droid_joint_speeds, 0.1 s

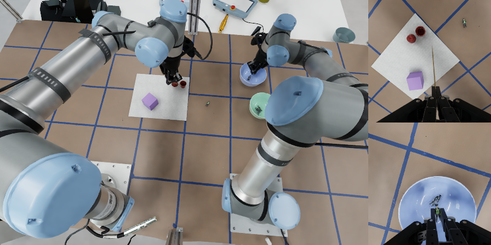R joints 80 -59 87 -119 -90 -29, 680 -358 83, 0 0 -100, 33 -94 0, 13. L joints -110 -102 -89 -85 94 24, 474 83 237, -10 10 -99, -70 -72 -1, 2. Camera 60 -9 883, 33 2 -94, 8 -100 1

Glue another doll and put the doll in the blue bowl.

[0.00, 0.07, 0.04, -0.11, 0.00, 0.23, 1.00, 0.00, 0.00, 0.00, 0.00, 0.00, 0.00, 1.00]
